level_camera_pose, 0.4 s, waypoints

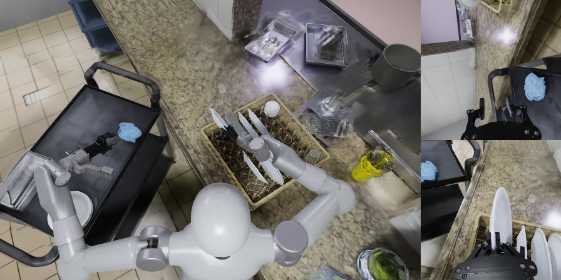R 63 1030 610, -51 52 68, 73 -16 67, 6. L -419 970 523, 53 40 75, -23 91 -33, 40. Camera 1308, 0 88 47, 100 0 0
R516757402449552568573484567006 L395742381553540575477591467040

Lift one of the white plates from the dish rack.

R490748395439540568550453573000 L395742381552540575477591467040
